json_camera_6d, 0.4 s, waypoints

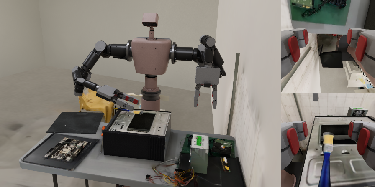R -36 77 1842, 91 39 -15, -29 32 -90, 106. L 420 81 1811, 0 95 32, -98 -7 20, 104. Camera 912, 0 -94 -34
{"right": {"position": [-0.036, 0.077, 1.842], "rotation": [0.306, -0.862, -0.405, -0.289, 0.322, -0.902], "gripper": 0.106}, "left": {"position": [0.420, 0.081, 1.811], "rotation": [-0.213, 0.312, -0.926, -0.977, -0.071, 0.201], "gripper": 0.104}}

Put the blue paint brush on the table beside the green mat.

{"right": {"position": [-0.034, 0.057, 1.835], "rotation": [0.296, -0.866, -0.404, -0.285, 0.323, -0.902], "gripper": 0.106}, "left": {"position": [0.421, 0.081, 1.811], "rotation": [-0.214, 0.312, -0.926, -0.977, -0.071, 0.202], "gripper": 0.105}}
